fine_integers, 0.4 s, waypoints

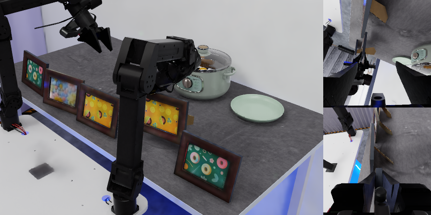R 277 -91 181, -19 76 -62, 98 8 -21, 13. L 294 108 269, 9 -69 -71, 88 40 -27, 79. Camera -496 -897 772, 63 59 -50, 68 -73 1
27742,-9072,18144,-16429,-16073,-5671,1324,29415,10807,26871,12674,22074,-8242,7926

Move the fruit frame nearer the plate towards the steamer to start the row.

38686,-12352,18050,-16760,-15315,-6762,0,29414,10808,26866,12679,22084,-8245,7986
